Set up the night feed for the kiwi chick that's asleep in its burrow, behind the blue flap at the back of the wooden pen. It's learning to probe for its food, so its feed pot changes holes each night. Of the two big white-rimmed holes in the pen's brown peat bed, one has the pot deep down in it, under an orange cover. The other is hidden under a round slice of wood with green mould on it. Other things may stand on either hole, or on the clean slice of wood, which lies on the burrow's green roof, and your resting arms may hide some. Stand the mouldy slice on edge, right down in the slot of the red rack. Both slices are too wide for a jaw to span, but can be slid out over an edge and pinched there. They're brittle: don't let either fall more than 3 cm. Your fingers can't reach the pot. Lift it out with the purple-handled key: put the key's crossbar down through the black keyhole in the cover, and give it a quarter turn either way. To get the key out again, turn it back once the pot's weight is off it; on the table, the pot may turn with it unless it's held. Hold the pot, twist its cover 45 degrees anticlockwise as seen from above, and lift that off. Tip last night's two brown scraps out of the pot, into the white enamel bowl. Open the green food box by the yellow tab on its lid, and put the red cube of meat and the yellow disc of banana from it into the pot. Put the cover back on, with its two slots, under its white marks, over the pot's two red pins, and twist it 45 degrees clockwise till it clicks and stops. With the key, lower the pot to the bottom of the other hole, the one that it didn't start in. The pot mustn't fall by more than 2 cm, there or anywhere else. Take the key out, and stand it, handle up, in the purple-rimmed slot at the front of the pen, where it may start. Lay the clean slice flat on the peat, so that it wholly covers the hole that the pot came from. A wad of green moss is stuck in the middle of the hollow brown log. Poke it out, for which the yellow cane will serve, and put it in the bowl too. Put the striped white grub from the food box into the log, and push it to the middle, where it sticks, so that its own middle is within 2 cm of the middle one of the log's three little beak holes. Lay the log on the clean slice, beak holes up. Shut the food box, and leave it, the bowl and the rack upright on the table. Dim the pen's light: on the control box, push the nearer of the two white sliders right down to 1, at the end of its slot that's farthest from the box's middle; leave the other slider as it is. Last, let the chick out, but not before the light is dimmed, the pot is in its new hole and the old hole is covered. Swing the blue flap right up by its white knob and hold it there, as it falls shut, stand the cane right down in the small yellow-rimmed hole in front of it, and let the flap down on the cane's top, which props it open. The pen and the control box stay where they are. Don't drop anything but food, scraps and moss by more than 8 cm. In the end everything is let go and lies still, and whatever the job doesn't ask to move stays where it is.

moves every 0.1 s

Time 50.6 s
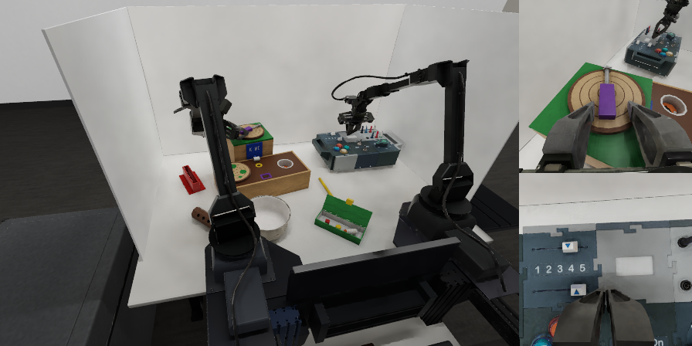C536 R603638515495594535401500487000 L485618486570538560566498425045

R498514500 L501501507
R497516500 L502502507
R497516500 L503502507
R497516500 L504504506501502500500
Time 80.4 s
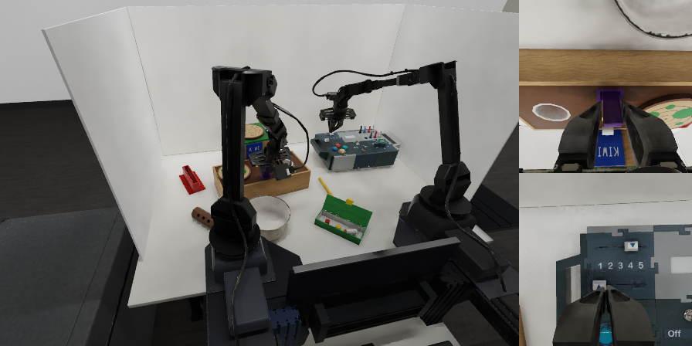C536 R582632511494594532401499484000 L508638444486593534406499465032

L500501499499501501515
hold
hold
hold
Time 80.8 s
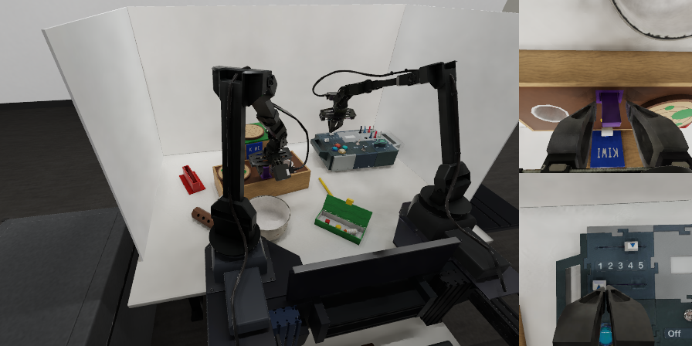C536 R582632511494594532401499484000 L507639443486593533406498465040

hold
hold
hold
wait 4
L502497504495499496500
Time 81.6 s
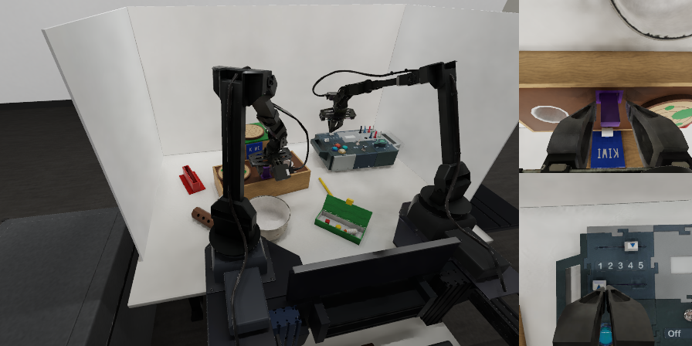C536 R582632511494594532401499484000 L508639443486594532406498466040

L503495507489500493500
L501495507485498492500
L499496506484497491500
L500497504483497491500
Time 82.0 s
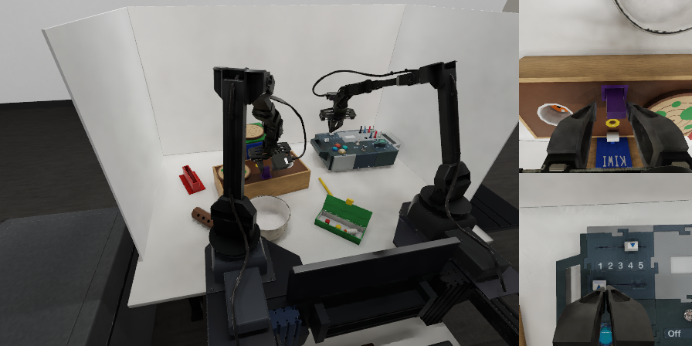C536 R582632511494594532401499484000 L509637446495599515405500468040

L500497504483498491500
L500497502489498494500
L500497501495498497500
hold
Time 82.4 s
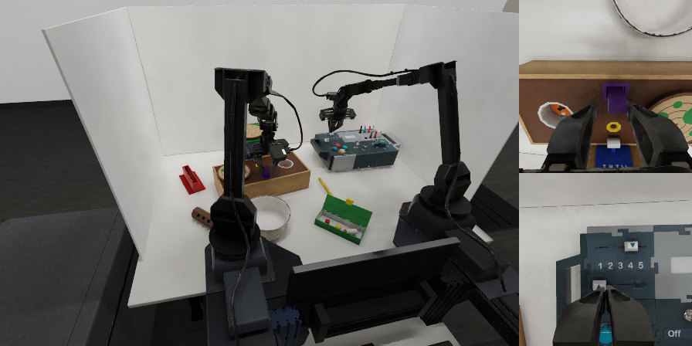C536 R582632511494594532401499484000 L509637446501600503406502466040

hold
L499501498
L498503496499499500500
L497504493498500500500
L496506490497500501500
L496506491497499501500
